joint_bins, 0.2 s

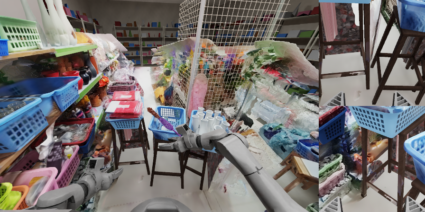R joints -69 -25 -14 -120 9 -57 35, 391 -14 886, 49 63 -60, 74 -67 -9, 80. L joints 113 5 -14 -144 -9 55 -15, 256 259 828, 73 -14 -67, -10 -99 10, 61. Base. Head 0 30. Camera -118 26 1447, 87 0 -50, 0 -100 1

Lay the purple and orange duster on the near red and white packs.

128 128 128 128 128 128 128 170 128 128 128 128 128 128 128 129 136 128 125 128 128
